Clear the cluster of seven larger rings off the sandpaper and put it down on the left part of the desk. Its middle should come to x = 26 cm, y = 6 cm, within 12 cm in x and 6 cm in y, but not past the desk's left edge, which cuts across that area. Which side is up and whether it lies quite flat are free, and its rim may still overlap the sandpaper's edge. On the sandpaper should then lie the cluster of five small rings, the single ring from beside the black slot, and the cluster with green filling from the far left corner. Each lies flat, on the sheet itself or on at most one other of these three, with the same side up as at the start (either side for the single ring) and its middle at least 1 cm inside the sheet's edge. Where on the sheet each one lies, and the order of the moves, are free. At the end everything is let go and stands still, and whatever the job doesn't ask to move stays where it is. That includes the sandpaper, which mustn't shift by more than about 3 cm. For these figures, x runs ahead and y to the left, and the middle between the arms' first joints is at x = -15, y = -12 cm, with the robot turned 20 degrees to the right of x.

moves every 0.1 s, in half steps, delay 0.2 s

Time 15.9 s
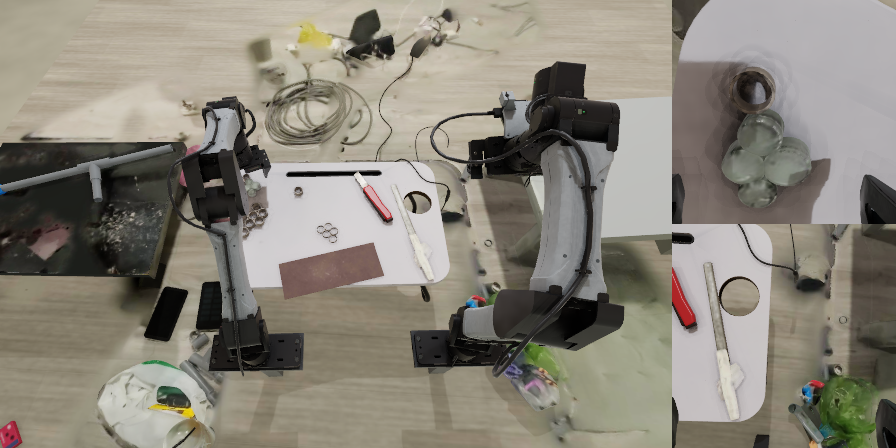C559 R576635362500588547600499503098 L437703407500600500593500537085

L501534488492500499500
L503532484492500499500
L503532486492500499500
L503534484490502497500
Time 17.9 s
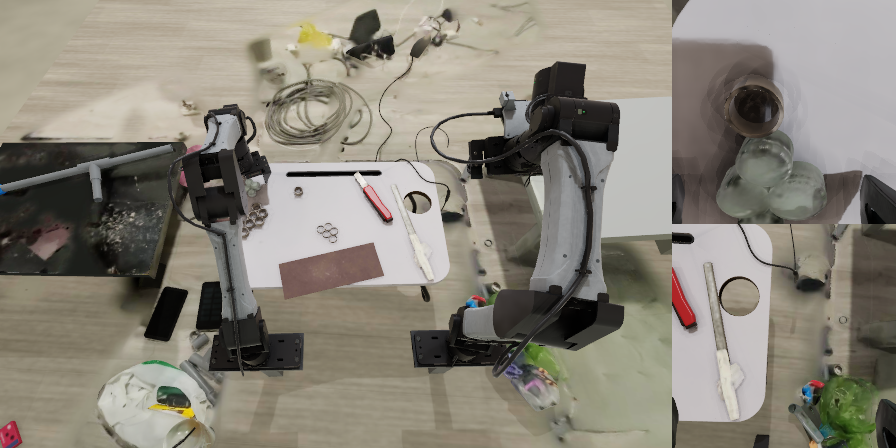C559 R576635362500588547600499503098 L437708406501600499593500537085

hold
L500498500500498500460
L500498500500498500460
L500498502500498500460
L500498502500500500460
L500498502502500500460
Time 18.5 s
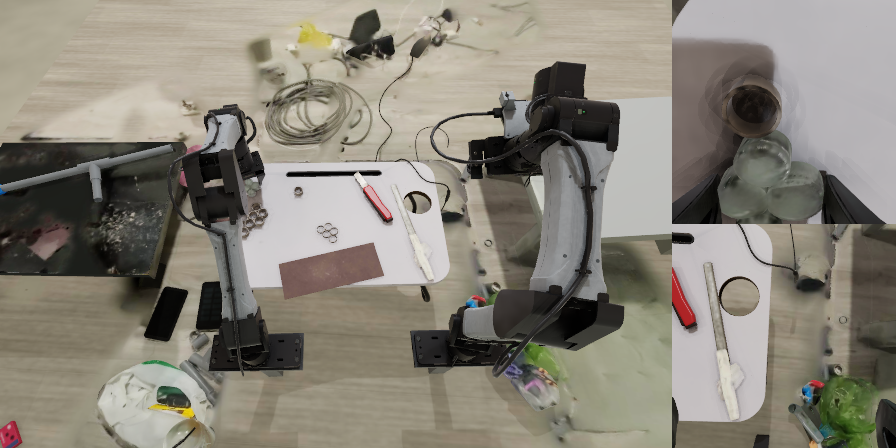C559 R576635362500588547600499503098 L437708406501600499593500537049

L500498502502498500460
L500476506
L499454508
L514426499
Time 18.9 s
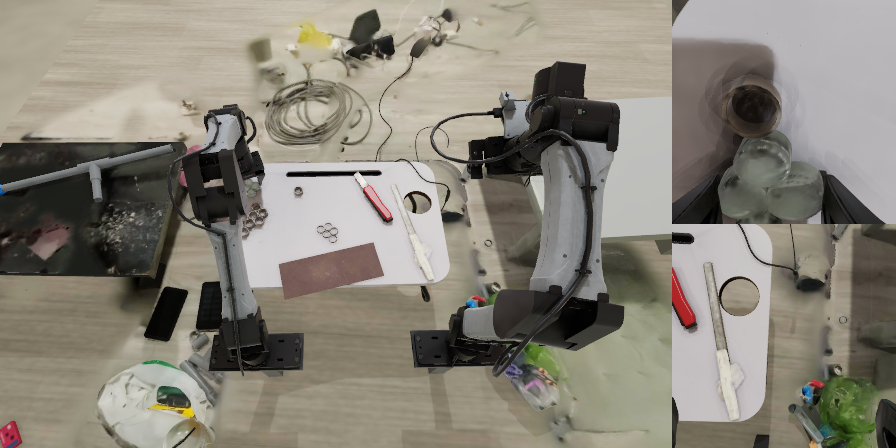C559 R576635362500588547600499503098 L437708405501600498593500537049

L527410486508496503490
L541420459508490503490
L552424445512488503490
L556440438512486503490
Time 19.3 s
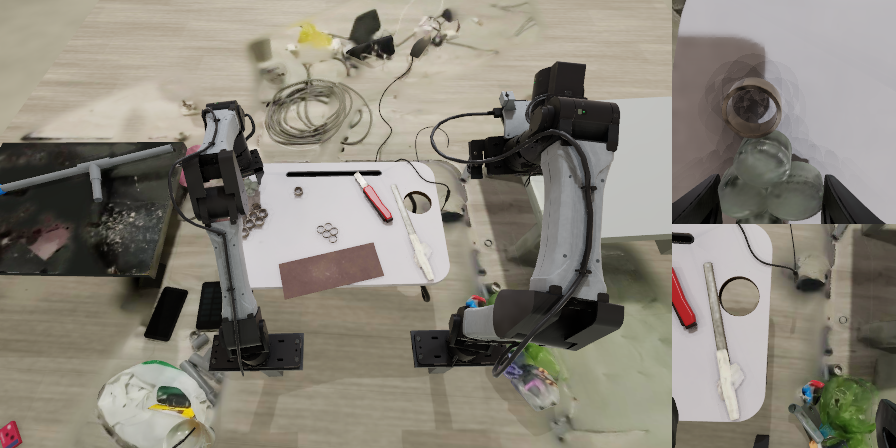C559 R576635362500588547600499503098 L438703402501600493592501539049

L541458459510488503490
L539470454508486503490
L542476447508486503490
L551474429508484501490
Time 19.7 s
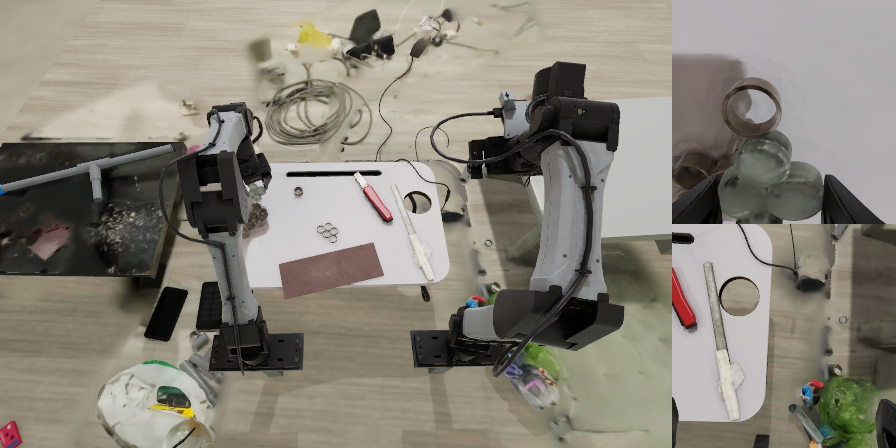C559 R576635362500588547600499503098 L445697393501600494590502543049

L539468454510488501490
L539468454510486501490
L542476447510484501490
L553478429508484501490
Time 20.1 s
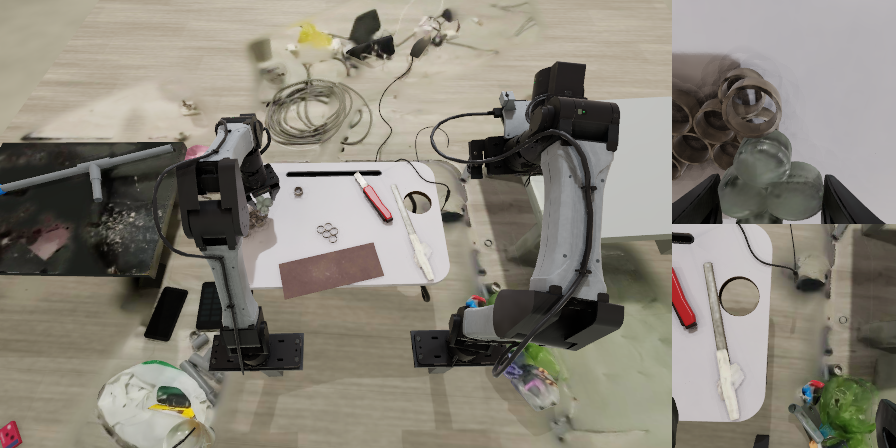C559 R576635362500588547600499503098 L451697383501600494587502550049

L539476454508488501490
L539478454510486501490
L542484445508484501490
L551484427506482500490
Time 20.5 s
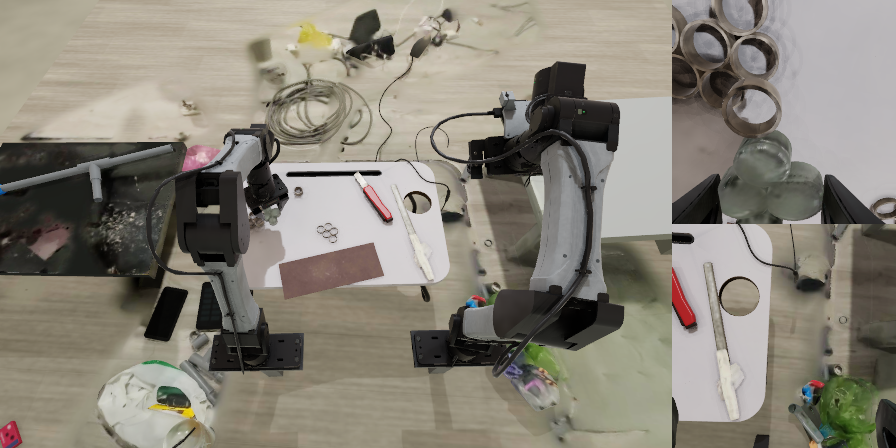C559 R576635362500588547600499503098 L457696374500600495584503554049

L537480454510486501490
L535484454510484501490
L540488444508482501490
L549488427506482500490
